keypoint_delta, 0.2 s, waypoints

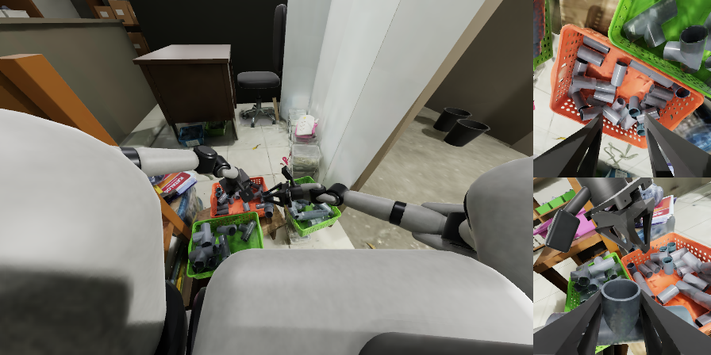R 9 480 357, -97 24 3, 11 36 93, 38. L -112 501 392, 7 99 13, -79 13 -61, 44. Base. Camera 700, 1 72 69, 100 -1 0

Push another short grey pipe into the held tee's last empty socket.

R500500500504513535495486465 L496509507489499497491500509
